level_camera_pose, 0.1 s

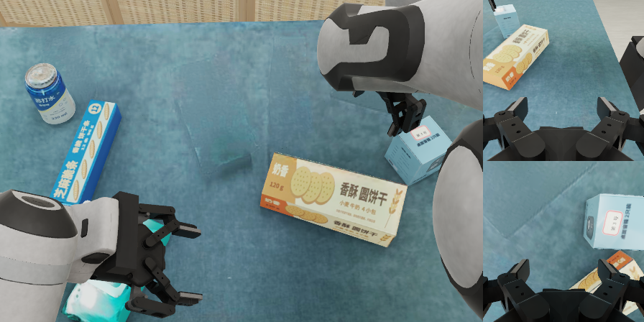R 223 736 482, 0 100 -1, 53 -1 -85, 85. L -65 718 216, 78 62 4, 6 0 -100, 85. Camera 845, 0 88 47, 100 0 0
R556684371500600499553499415085 L484680304578562504506500400085

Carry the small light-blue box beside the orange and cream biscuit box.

R571684363500600500549500413085 L484680304579562504506500400085
